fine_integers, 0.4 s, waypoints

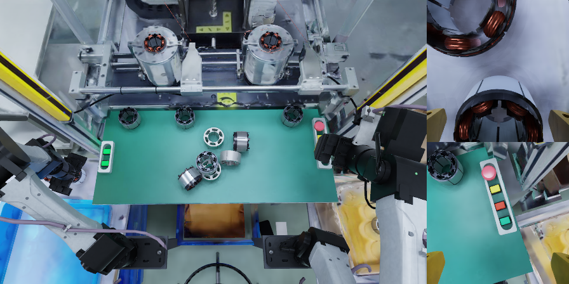R 221 -302 377, 45 -13 -88, -30 -95 -1, 86. L 246 514 29, 5 19 -98, 96 -29 -1, 85. Camera 45 -3 944, 34 1 -94, -1 -100 -1
22136,-30219,37707,29528,-4563,7431,8574,24616,51418,2853,-24178,-17934,-2274,8532

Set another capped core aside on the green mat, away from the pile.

22421,-24011,37525,29373,-6263,6723,8638,23067,52421,10144,-24386,-17511,-3106,8646
